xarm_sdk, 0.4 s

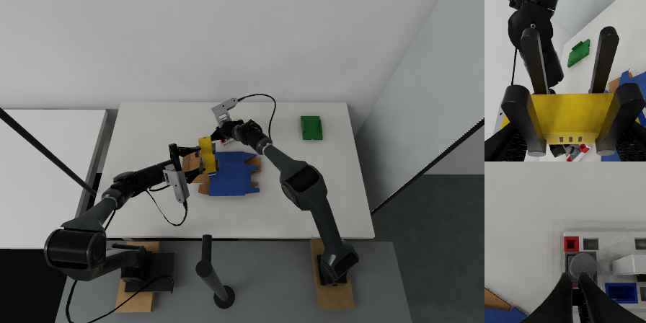R 482 66 73, 46 31 -83, 56 -83 0, 9. L 282 123 212, 53 -81 -26, -63 -17 -76, 68. Camera -160 -27 1014, 48 1 -88, 3 -100 0
right.set_servo_cartesian([481.9, 66.3, 72.7, 179.7, -33.4, 34.3])
right.set_gripper_position(85)
left.set_servo_cartesian([281.8, 123.0, 212.5, -108.9, -36.8, -135.4])
left.set_gripper_position(612)

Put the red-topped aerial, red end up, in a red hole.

right.set_servo_cartesian([480.0, 64.7, 63.6, 179.7, -32.9, 34.1])
right.set_gripper_position(0)
left.set_gripper_position(365)
